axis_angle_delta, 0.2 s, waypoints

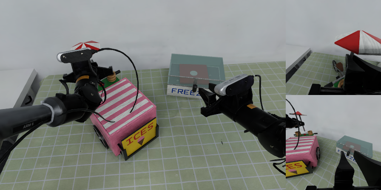R 392 -165 192, 85 45 -26, 47 -88 0, 33. L 496 199 222, 96 17 -24, 18 -98 2, 8. Camera 17 9 606, 66 3 -75, 0 -100 -5

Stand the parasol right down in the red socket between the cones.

right position: 0.0 0.0 0.0; rotation: -0.05 -0.23 0.97 0.4; gripper: 3.4
left position: -1.7 -1.6 0.3; rotation: 0.16 -0.66 0.74 5.4; gripper: 0.1
